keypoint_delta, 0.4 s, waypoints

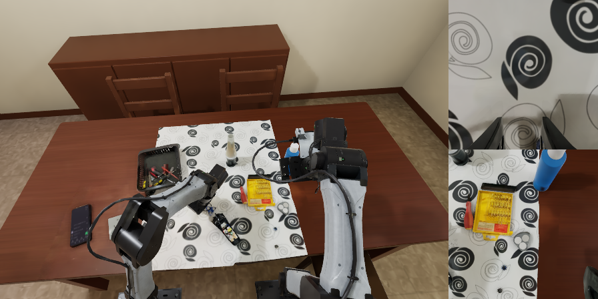R 207 550 357, -3 86 51, 99 -2 10, 98. L -133 822 378, -31 93 21, 58 1 82, 29. Camera 876, -2 78 62, 100 3 0

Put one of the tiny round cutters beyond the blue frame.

R500500500 L351494507543517462581516437
